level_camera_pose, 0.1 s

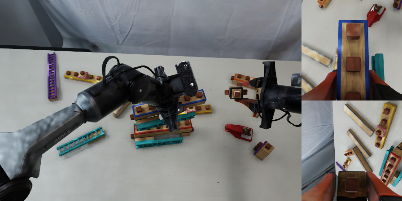R 248 517 371, -53 61 59, 5 72 -70, 31. L 76 525 344, 52 79 32, 22 24 -95, 31. Camera 758, 0 83 55, 100 0 0
R562629343447561559505572430031 L519631336552579532522524405031

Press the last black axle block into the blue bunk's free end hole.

R560640346444557560485564425000 L526628341557572540501547412000
